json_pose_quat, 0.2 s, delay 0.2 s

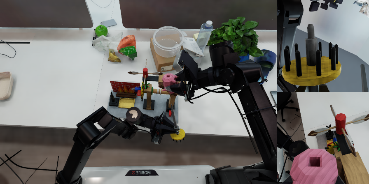R 297 -108 337, 20 81 -55, 92 -35 -17, 40. L 193 -143 137, -37 -92 12, 86 -39 -33, 12. Camera -20 -14 863, 48 3 -88, -2 -100 -4
{"right": {"position": [0.297, -0.108, 0.337], "rotation": [0.330, -0.746, -0.467, -0.341], "gripper": 0.040}, "left": {"position": [0.193, -0.143, 0.137], "rotation": [0.310, 0.479, 0.460, -0.681], "gripper": 0.012}}

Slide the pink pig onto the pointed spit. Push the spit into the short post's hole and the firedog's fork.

{"right": {"position": [0.284, -0.104, 0.321], "rotation": [0.357, -0.789, -0.425, -0.265], "gripper": 0.000}, "left": {"rotation": [0.310, 0.478, 0.460, -0.681], "gripper": 0.000}}
